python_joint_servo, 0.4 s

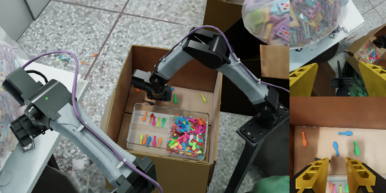R joints 31 140 80 -25 28 78, 393 -161 -118, 30 -36 -88, -75 -66 2, 35. L joints 12 78 98 -83 7 10, 277 349 303, 46 -2 -89, 0 -100 2, 93. Camera -279 463 1094, 47 -38 -80, -63 -78 0
right.servo_j([0.542, 2.450, 1.396, -0.440, 0.482, 1.364])
right.gripper.move(0.035)
left.servo_j([0.213, 1.355, 1.707, -1.454, 0.118, 0.181])
left.gripper.move(0.093)

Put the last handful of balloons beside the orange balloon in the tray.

right.servo_j([0.524, 2.532, 1.426, -0.353, 0.504, 1.328])
right.gripper.move(0.036)
